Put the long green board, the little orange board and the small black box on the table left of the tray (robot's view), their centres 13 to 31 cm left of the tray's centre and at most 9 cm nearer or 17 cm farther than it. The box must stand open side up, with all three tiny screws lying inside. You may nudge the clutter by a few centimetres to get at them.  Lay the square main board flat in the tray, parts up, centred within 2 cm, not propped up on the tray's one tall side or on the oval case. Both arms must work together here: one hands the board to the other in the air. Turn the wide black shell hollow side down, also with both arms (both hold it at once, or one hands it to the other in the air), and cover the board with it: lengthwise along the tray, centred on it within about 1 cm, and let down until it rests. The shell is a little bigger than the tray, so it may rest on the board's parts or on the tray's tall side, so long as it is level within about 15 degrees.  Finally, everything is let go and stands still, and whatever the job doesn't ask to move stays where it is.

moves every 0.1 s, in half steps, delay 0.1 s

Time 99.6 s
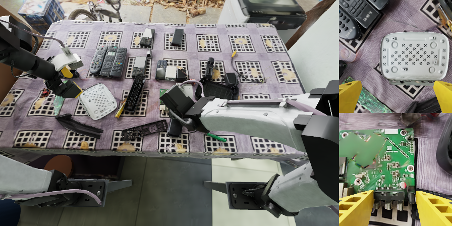C565 R515636318498581558600500503054 L412614332527594521563500422094

R503476500
R503476500505504504490
R503476500505504504490
R500478503505504504490
R498480506504504505490
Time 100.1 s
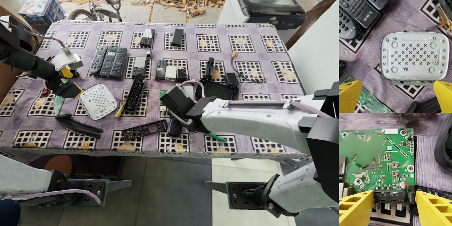C565 R516636316499582557600499503054 L412614332527594521563500422094

R497482508505504504490
R496482509505504506490
R496484509505502504490
R497488508
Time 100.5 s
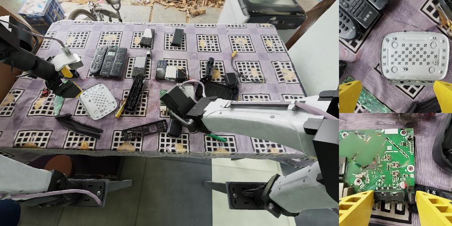C565 R516635316498582558600500503054 L412614332527594521563500422094

R497492508
R497494508
R497494508
R497494508
R498494506
R498496506
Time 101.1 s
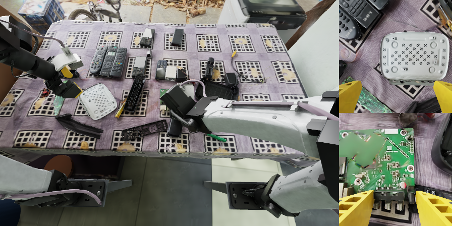C565 R516634316498581558600500503054 L412614332526594521563500422094

R496496505
R496496505
R496496505
R496496505
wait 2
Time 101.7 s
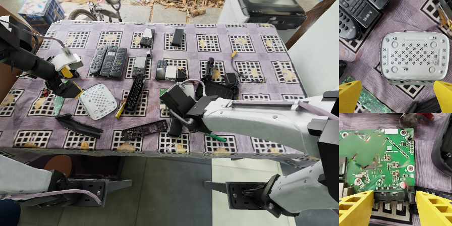C565 R515633317498581559600501503054 L412614332526594521563500422094

hold
hold
R502474501 L521494496501510496460
R504444501 L544488491503518490460
R502418501 L564484488505526486478
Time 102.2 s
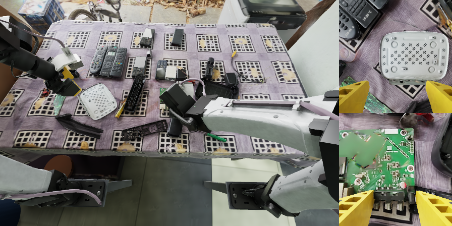C565 R516632317499581558600500503054 L412614331527594520562499422064

R497406508504502505490 L575476487508532483500
R488428513504488505490 L578468486509532482500
R482456514502474501490 L578462489512534481500
R476484512498458496490 L580462487513534480500
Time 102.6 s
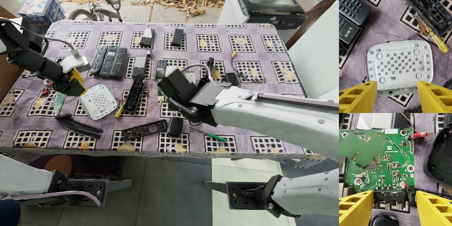C565 R514618319496580560600502505054 L422613329535592515552495415051

R469496514495448496490 L580464487513534480500
R462498517495442496490 L578462486513534480500
R456500515495438496490 L579462485513534480500
R453506512495436496490 L579462485512532477500
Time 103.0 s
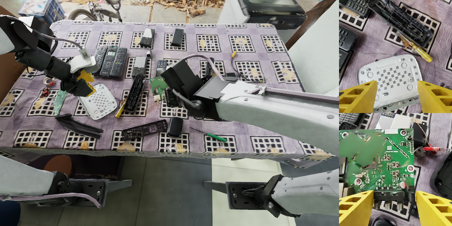C565 R510615322483579559597501526054 L433611327544589512538493408051

R452516511494436495490 L578460486512532477500
R453526509492436494490 L579460485512532477500
R453530509490436493490 L578460486514534478500
R453526509491434496490 L580458487514534478500
